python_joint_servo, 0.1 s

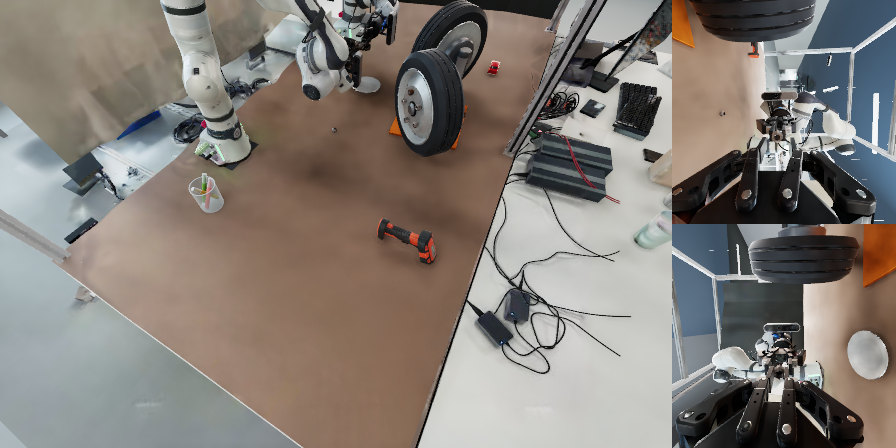R joints 43 6 -1 -148 129 107 -70, 283 -3 258, -3 100 0, -1 0 -100, 20. L joints -21 2 -23 -154 -131 108 73, 277 35 262, 3 -100 1, -2 1 100, 42. Camera 853 -1130 863, -29 48 -83, 87 50 -2
right.servo_j([0.753, 0.107, -0.009, -2.575, 2.248, 1.873, -1.217])
right.gripper.move(0.020)
left.servo_j([-0.367, 0.036, -0.394, -2.686, -2.283, 1.880, 1.281])
left.gripper.move(0.042)

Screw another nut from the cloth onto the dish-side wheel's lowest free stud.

right.gripper.move(0.000)
left.servo_j([-0.377, 0.062, -0.402, -2.646, -2.287, 1.911, 1.258])
